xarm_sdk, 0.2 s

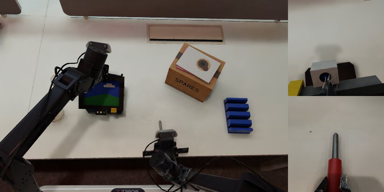R 242 -143 15, 82 5 -57, 7 -100 1, 16. L 453 86 201, 63 -14 -77, -19 -98 2, 0. Camera 8 -11 957, 41 -6 -91, -2 -100 6
right.set_servo_cartesian([242.2, -143.2, 14.5, 179.1, -55.4, 4.6])
right.set_gripper_position(153)
left.set_servo_cartesian([453.2, 86.0, 201.4, 178.6, -39.7, -10.0])
left.set_gripper_position(0)

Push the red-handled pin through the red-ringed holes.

right.set_servo_cartesian([242.3, -143.1, 14.7, 179.2, -55.5, 4.5])
right.set_gripper_position(0)
left.set_servo_cartesian([475.1, 89.0, 186.3, 179.3, -36.8, -9.9])
